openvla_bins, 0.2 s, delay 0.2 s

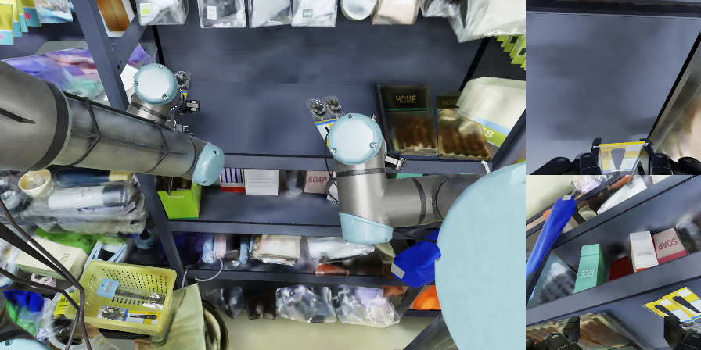R 243 -44 824, 36 3 93, -86 -38 34, 87. L -234 -175 984, -12 -3 99, -99 -7 -12, 43. Camera 958, 0 -67 -75

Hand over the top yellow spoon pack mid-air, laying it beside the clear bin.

146 153 157 135 130 124 255 128 128 128 128 128 128 12
